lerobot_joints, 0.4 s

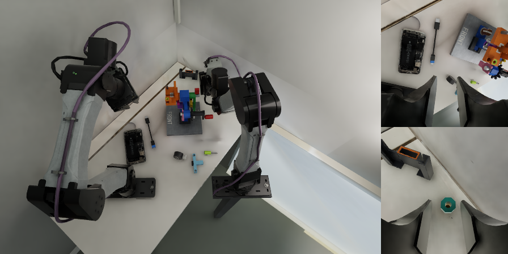R joints 13 109 41 45 -1 0, 452 -101 35, 89 22 -39, 24 -97 0, 41. L joints -6 61 75 -73 0 -34, 212 164 243, 51 -5 -86, 39 -87 28, 28. Camera -192 -8 837, 47 -2 -88, -2 -100 1
{"right_j1.pos": 12.7, "right_j2.pos": 108.9, "right_j3.pos": 41.1, "right_j4.pos": 44.9, "right_j5.pos": -0.9, "right_j6.pos": -0.4, "right_grip.pos": 47, "left_j1.pos": -5.9, "left_j2.pos": 61.5, "left_j3.pos": 75.3, "left_j4.pos": -73.4, "left_j5.pos": -0.2, "left_j6.pos": -34.1, "left_grip.pos": 33}

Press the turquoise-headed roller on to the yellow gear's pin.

{"right_j1.pos": 12.5, "right_j2.pos": 109.8, "right_j3.pos": 41.2, "right_j4.pos": 45.9, "right_j5.pos": -0.8, "right_j6.pos": -0.5, "right_grip.pos": 48, "left_j1.pos": -5.9, "left_j2.pos": 61.5, "left_j3.pos": 75.3, "left_j4.pos": -73.4, "left_j5.pos": -0.2, "left_j6.pos": -34.1, "left_grip.pos": 33}
